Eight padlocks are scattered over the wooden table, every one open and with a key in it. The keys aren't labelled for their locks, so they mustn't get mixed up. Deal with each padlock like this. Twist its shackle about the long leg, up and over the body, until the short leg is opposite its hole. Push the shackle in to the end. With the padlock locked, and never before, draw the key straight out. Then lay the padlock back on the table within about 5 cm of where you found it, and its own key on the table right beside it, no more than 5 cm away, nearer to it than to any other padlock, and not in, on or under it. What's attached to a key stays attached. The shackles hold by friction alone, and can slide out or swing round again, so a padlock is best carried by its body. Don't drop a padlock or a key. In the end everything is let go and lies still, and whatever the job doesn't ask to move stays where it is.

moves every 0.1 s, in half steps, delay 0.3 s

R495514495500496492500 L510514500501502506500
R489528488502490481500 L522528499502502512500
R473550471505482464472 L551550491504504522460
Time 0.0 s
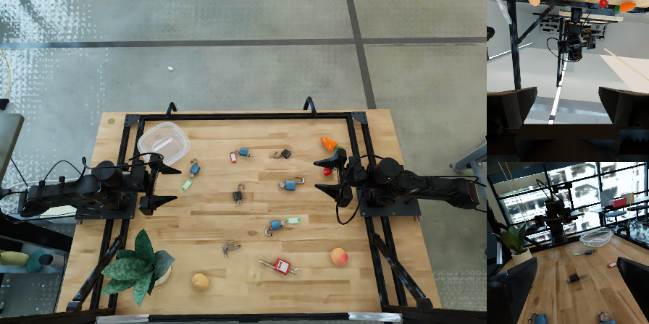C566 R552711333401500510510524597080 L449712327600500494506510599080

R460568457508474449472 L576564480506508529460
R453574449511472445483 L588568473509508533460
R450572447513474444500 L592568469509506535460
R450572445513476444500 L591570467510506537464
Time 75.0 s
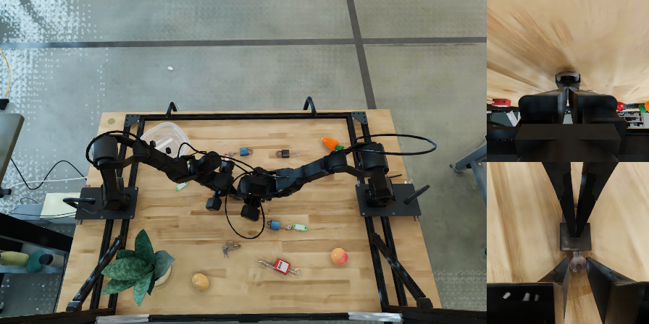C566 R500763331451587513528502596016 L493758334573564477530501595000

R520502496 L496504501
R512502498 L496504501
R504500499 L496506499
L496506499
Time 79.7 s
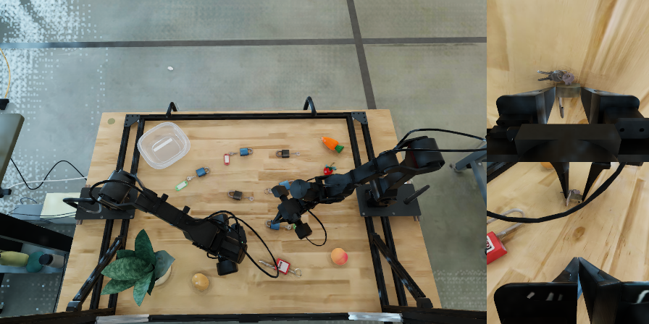C566 R523750303432564465455501589000 L486761289524597504479501598031

R462502465497500505500 L507492503501492496489
R461502467497500505500 L518488508506480478490
R462502465497500505500 L531482510510470461490
R463502471497500507500 L531484510513470456490
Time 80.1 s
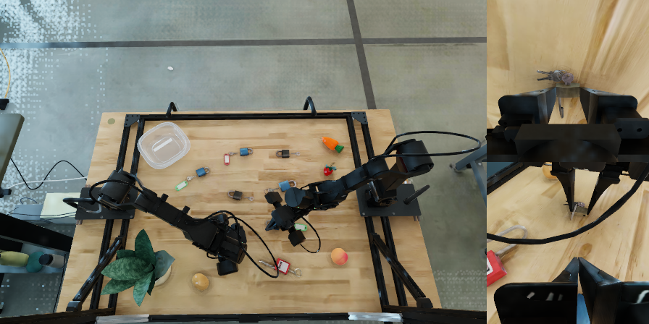C566 R516751296430561463454501589000 L487761289525597505476501597029

R466500474 L527488511516472458490
R474502485 L518494508511482475490
R482498492498500502500 L511498504504488491490
R493500497 L504500501
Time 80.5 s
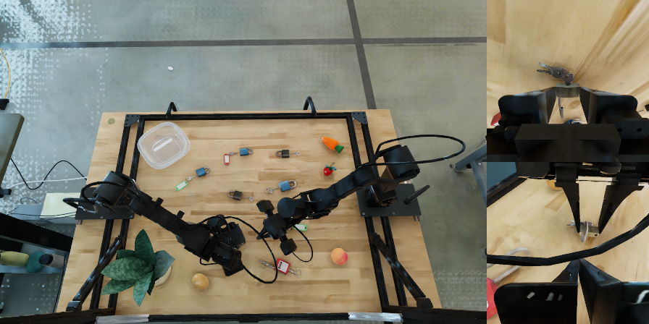C566 R509751291428558462454501589000 L492759291546587518461501592029

L501500504
hold
hold
hold
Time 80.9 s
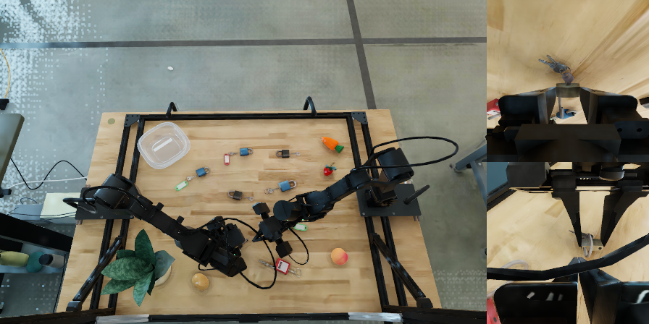C566 R507752289428557462454501589000 L494758292551582525454501589029

hold
hold
hold
hold
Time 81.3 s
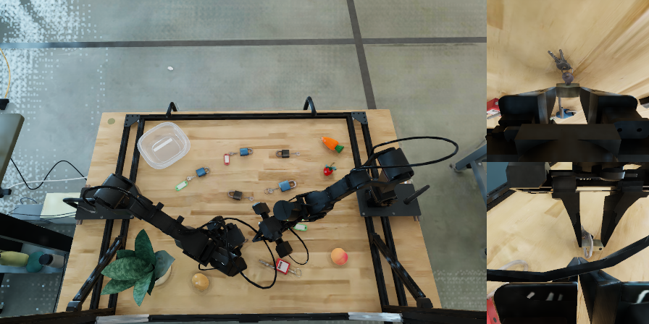C566 R507751289428557462454501589000 L494758292551582525454501589029

R484506493
R468510484
R468508484
R475508487
R484500503
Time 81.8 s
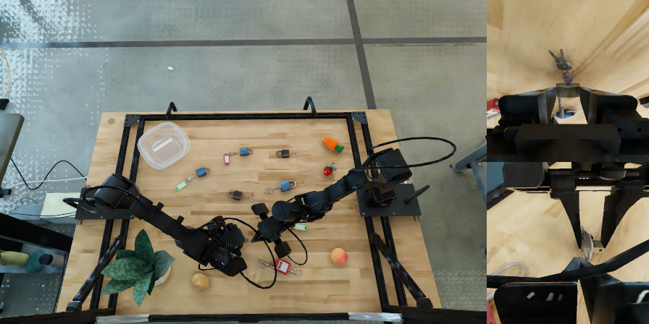C566 R505752288428557461454501589000 L494758292551582525454501589029

R489492517
R491494526
R489498527
R493508524
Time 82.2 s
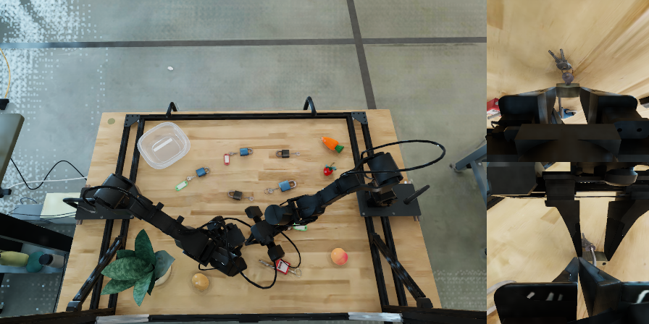C566 R500753287428557462454502589000 L494758292551582525454501589029

R497514523
R502514512
R505510503
R512502500
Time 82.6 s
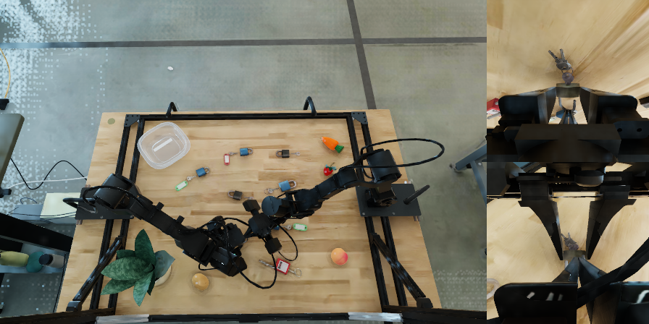C566 R499754292428557462454502589000 L494758292551582525454501589029

R519496502
R521498504
R519502504
R506506499
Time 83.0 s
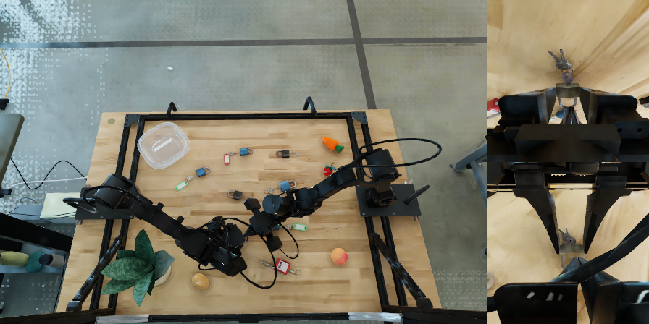C566 R501754294427557461454502589000 L494758292551582525454501589029

R493506495
R486506493
R486508493
R491504496
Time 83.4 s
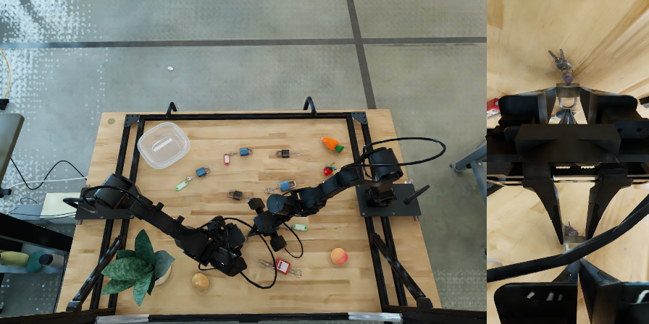C566 R503755294428557461454502589000 L494758292551582525454501589029

R496500499
hold
hold
hold
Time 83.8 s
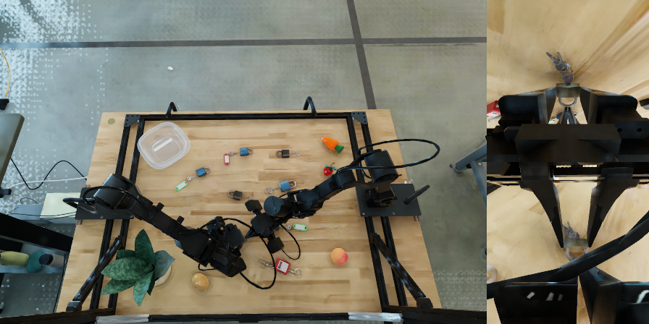C566 R501756293428557461454502589000 L493759291550583525455501589029

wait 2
R511500506
R523500514
R522504510 L500504500496500509490
R511502504 L498510498490502520490
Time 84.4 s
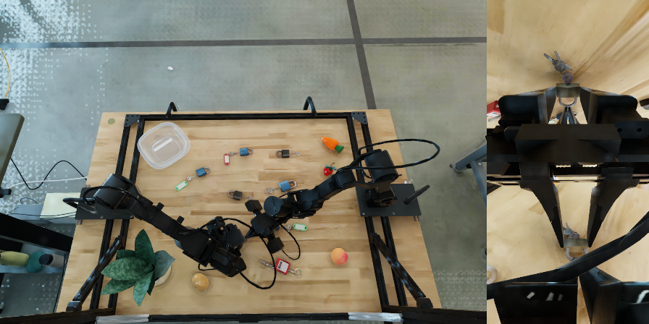C566 R501756293428557461454502589000 L493758292550583525455501589029

L498518498483502536490
L498522498477504548490
R502502500 L496518499481502539490
R500502500 L496514499488502523490
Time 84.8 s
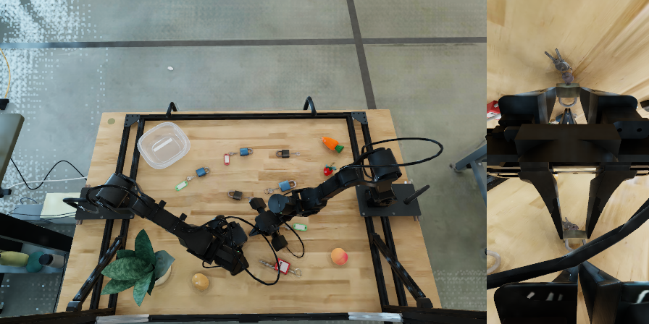C566 R504757295428557462454502589000 L495759292541589520454502589029

R500506500 L497510496496502509514
R500508498 L497504496499500504510
R487508495 L495502497502500500507
R475506487500500502500 L491504496501500496500
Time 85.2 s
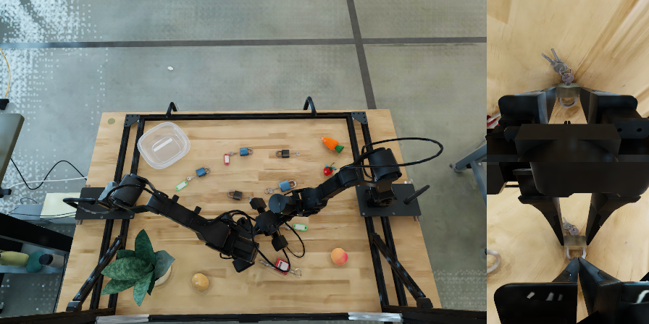C566 R504757295427557462454502589000 L494761292524597511454501589030

R457504478499502504500 L482504492506500489500
R445504473497500507500 L475504489509500484500
R461508480 L477504488507502486500
R480512490 L484504491504502491500
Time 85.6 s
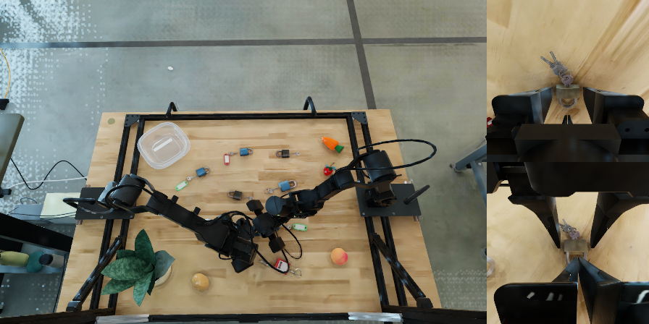C566 R501758293427557461454501589000 L493761292526596512454501589039

R495512497 L491504496504500497488
R498510500 L496504499502500500488
R500506500 L498502498500500500492
R502506500 L496504501
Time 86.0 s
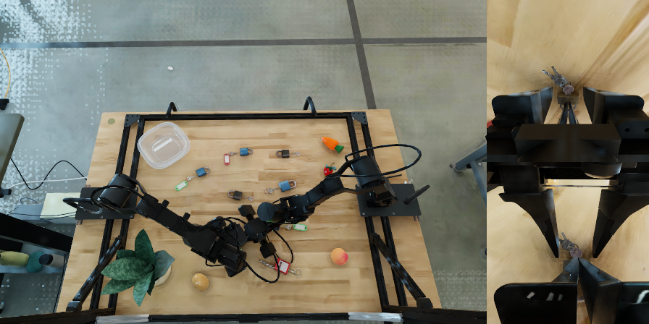C566 R494760289426554461454501589000 L490761290535592516455501589034

R502506500 L496504499
R502504500 L496502501
R500504502 L498502500
R500504502
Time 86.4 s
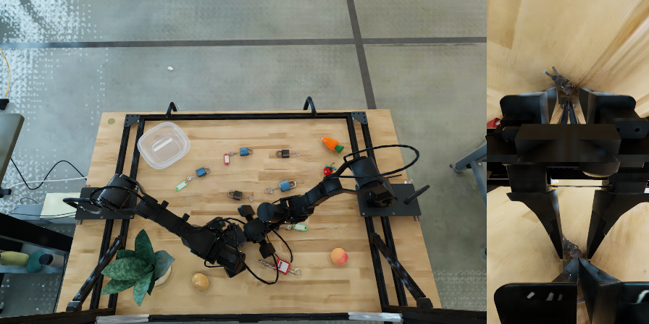C566 R494760289425554461454500589000 L490761290535592516455501589027

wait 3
L500500500500500502492
L502498502500500500492
L502500502500500500482
L502500502500500500486
L502500500500500500491
L500500502500500500491
L500498502500500500491
